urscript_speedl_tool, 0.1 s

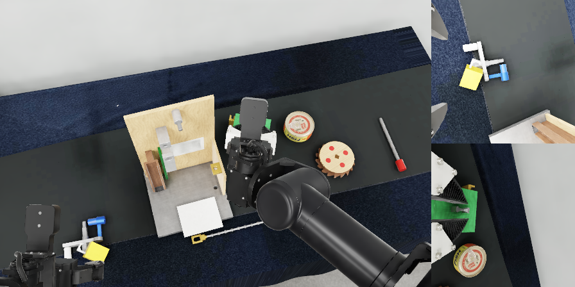R 88 932 500, 11 71 70, 99 0 -15, 27. L -281 899 177, 1 93 38, 100 0 -2, 84. Camera 1007, 0 90 44, 100 0 0

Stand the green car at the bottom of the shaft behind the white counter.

speedl(in_tool([-0.002, 0.003, -0.004, 0.00, 0.00, 0.00]), a=5) # right
rq_move(170) # right
speedl(in_tool([0.000, 0.000, 0.000, 0.00, 0.00, 0.00]), a=5) # left
rq_move(0) # left
